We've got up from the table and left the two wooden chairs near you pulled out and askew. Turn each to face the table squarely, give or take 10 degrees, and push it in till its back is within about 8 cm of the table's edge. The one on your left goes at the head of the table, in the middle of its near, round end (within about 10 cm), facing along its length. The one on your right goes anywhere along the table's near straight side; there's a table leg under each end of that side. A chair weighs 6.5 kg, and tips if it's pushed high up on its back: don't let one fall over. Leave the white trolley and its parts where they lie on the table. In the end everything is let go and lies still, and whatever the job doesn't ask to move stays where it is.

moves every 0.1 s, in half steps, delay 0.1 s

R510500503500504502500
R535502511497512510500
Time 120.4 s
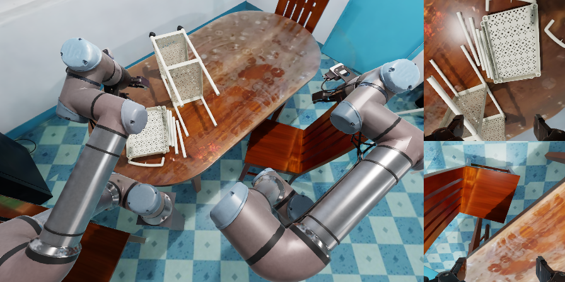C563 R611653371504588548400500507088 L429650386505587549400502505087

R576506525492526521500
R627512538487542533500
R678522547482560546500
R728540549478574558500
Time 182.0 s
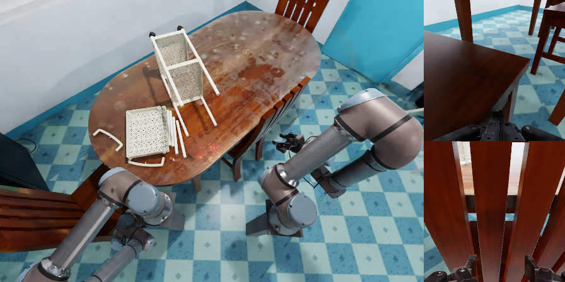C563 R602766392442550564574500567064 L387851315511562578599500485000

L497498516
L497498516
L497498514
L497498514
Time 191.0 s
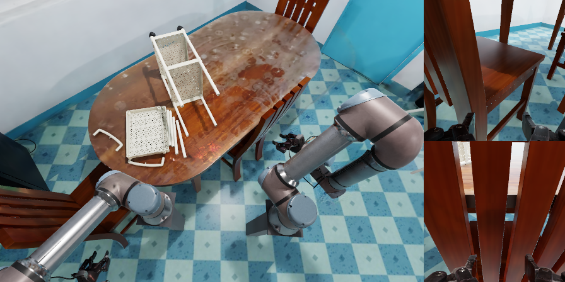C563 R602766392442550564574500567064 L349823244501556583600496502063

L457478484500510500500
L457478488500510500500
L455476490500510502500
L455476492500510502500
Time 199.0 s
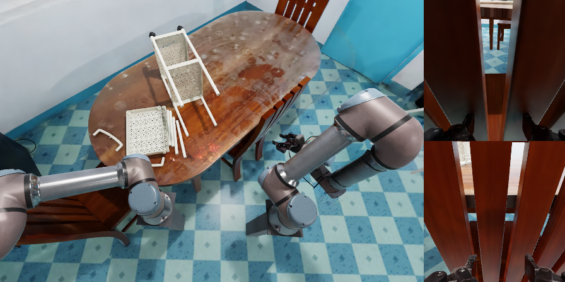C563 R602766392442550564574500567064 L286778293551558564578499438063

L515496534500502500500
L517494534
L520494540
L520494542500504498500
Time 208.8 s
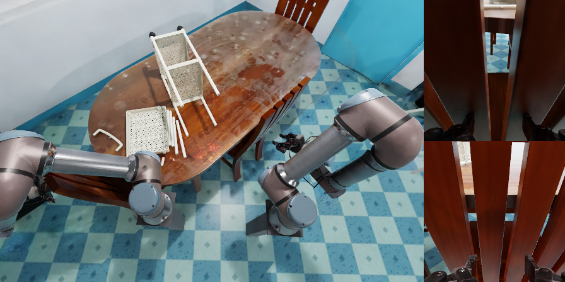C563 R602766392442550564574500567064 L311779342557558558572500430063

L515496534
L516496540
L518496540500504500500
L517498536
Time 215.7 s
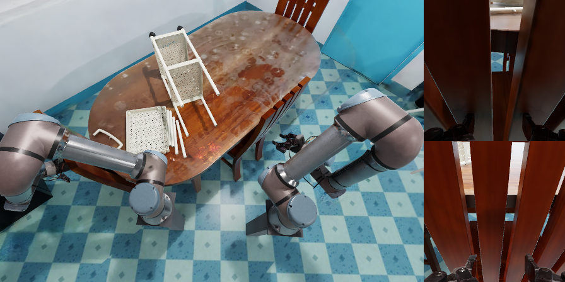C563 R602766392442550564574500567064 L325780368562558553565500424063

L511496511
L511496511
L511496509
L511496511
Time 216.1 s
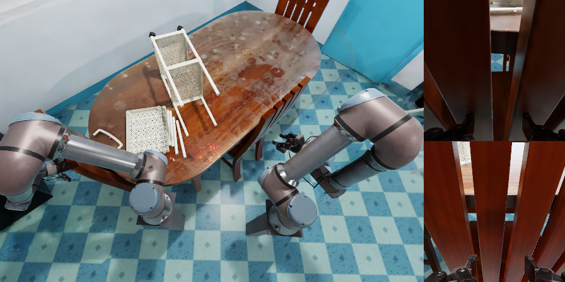C563 R602766392442550564574500567064 L325780368562558553565500424063

L511496511
L511496511
L511496511
L511496511
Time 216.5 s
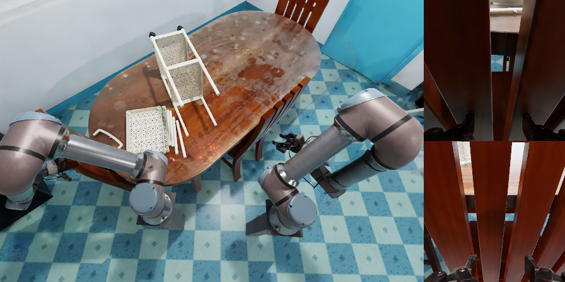C563 R602766392442550564574500567064 L326780369562558553565500424063

L509496509
L509496509
L509496509
L509496509
L509496509
L500500500
hold
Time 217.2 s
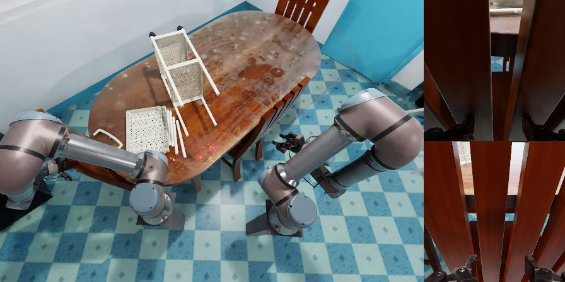C563 R602766392442550564574500567064 L326780369562558553565500424063

hold
L498502498
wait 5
L485488487
L470474473
L450448453
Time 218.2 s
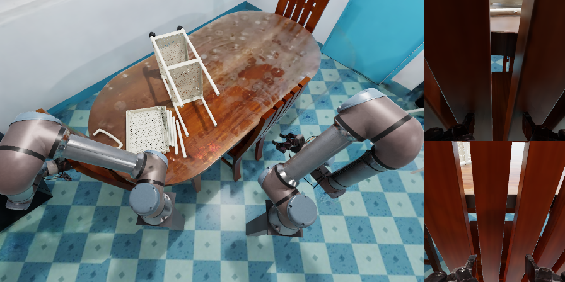C563 R602766392442550564574500567064 L326780369562558553565500424063

L433422440
L420394428
L415376422
L434398438
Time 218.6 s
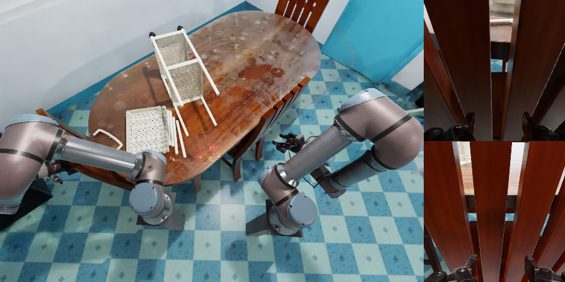C563 R602766392442550564574500567064 L317770361562558553565500424063

L454426458
L474456475
L487476489
L492486495
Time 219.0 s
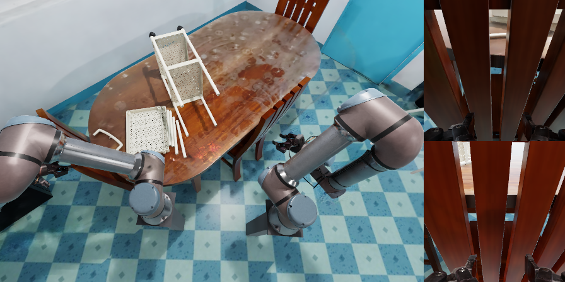C563 R602766392442550564574500567064 L312762356562558553565500424063

L496492498
L498494500
hold
hold
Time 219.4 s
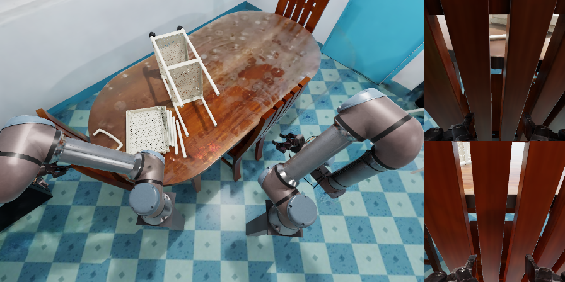C563 R602766392442550564574500567064 L312761355562558553565500424063

hold
hold
hold
hold
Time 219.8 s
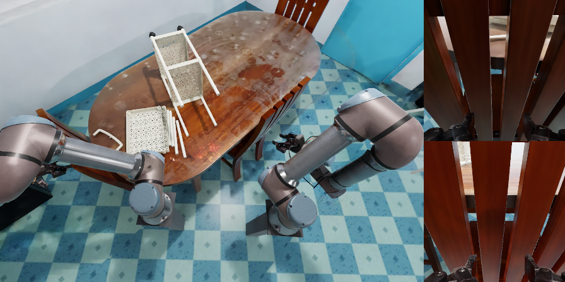C563 R602766392442550564574500567064 L311761355562558553565500424063

hold
hold
hold
hold
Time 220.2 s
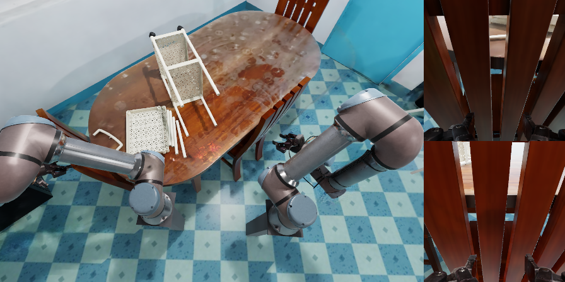C563 R602766392442550564574500567064 L312761355562558553565500424063

hold
hold
hold
hold
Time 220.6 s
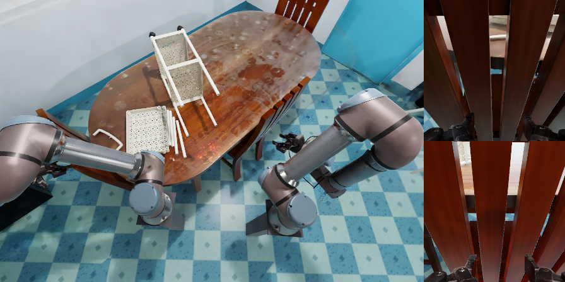C563 R602766392442550564574500567064 L312761356562558553565500424063

done
